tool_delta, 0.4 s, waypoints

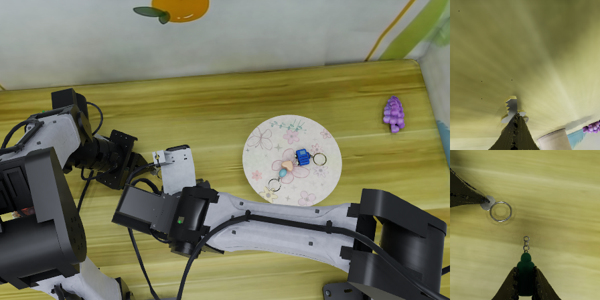R -80 760 217, -13 83 54, 98 1 21, 12. L -152 817 283, 59 80 8, 32 -33 89, 0. Camera 834, 0 93 36, 100 0 0

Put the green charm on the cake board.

R543573452509500483488 L504491503505502499500
